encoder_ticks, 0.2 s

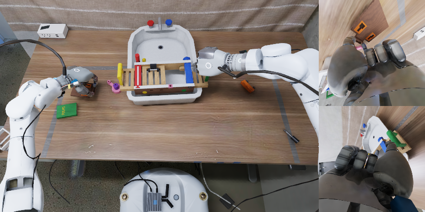R joints -8 -48 -35 -91 -111 58 -24, 667 -161 207, 79 -7 -61, -13 -99 -6, 34, tips -51 -140 234, -47 -182 234, -20 -142 134, 1 -143 131, 21 -149 123. L joints 29 31 1 -68 65 -39 -35, 649 311 57, 4 6 -100, 99 -12 4, 24, tips -65 149 218, -65 184 219, -32 149 122, -11 150 120, 9 156 112. Camera 158 9 845, 46 1 -89, -1 -100 -1
1962,1508,1653,1018,786,2710,1776,34,-51,-140,234,-47,-182,234,-20,-142,134,1,-143,131,21,-149,123,2383,2396,2059,1280,2787,1608,1648,24,-65,149,218,-65,184,219,-32,149,122,-11,150,120,9,156,112

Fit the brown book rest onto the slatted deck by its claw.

1970,1555,1699,1034,867,2778,1890,36,-50,-141,234,-47,-182,234,-20,-142,134,1,-143,131,21,-149,123,2433,2404,2053,1177,2788,1599,1642,0,-65,149,218,-65,184,219,-32,149,122,-11,151,120,9,156,112
